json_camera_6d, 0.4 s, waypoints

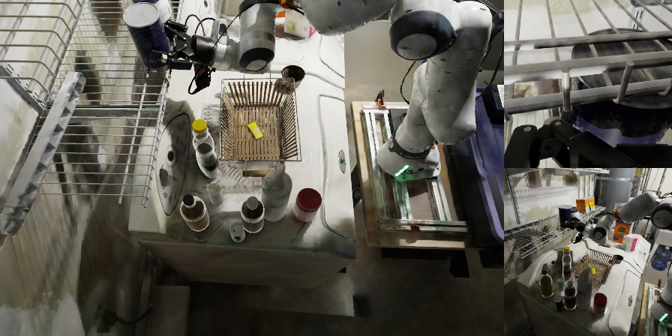R -265 -329 831, -90 -2 -44, 19 89 -42, 88. Camera 965, -1 -45 -89
{"arm": {"position": [-0.265, -0.329, 0.831], "rotation": [-0.404, 0.459, 0.792, 0.186, 0.888, -0.420], "gripper": 0.088}}

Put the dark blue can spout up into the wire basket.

{"arm": {"position": [-0.274, -0.327, 0.836], "rotation": [-0.382, 0.475, 0.793, 0.193, 0.880, -0.434], "gripper": 0.088}}
